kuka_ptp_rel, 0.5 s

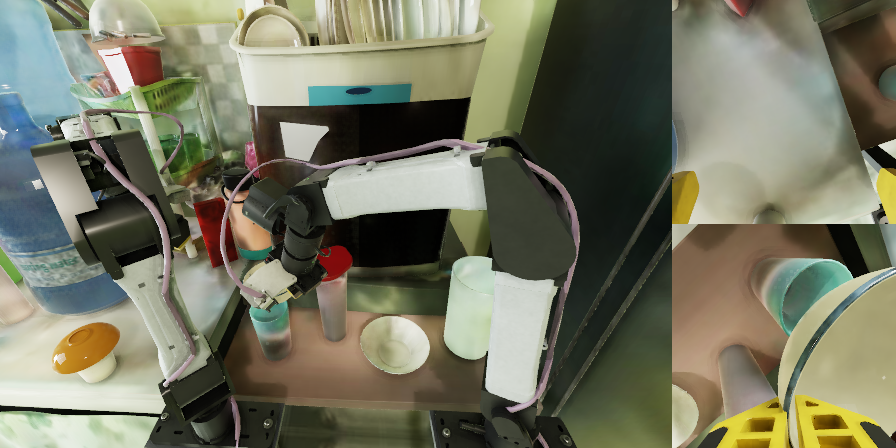R joints 66 98 81 -51 7 -79, 183 125 230, 27 28 -92, 54 75 39, 3. L joints 42 93 92 -82 13 61, 254 405 290, 24 -9 -97, -35 -94 0, 94. Camera -247 -6 633, 85 8 -52, 7 -100 -4

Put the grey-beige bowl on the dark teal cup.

R: PTP_REL {A1 -0.50, A2 1.01, A3 -2.42, A4 3.08, A5 -0.28, A6 0.30}
R: GRIP(0.0)
L: GRIP(94.4)
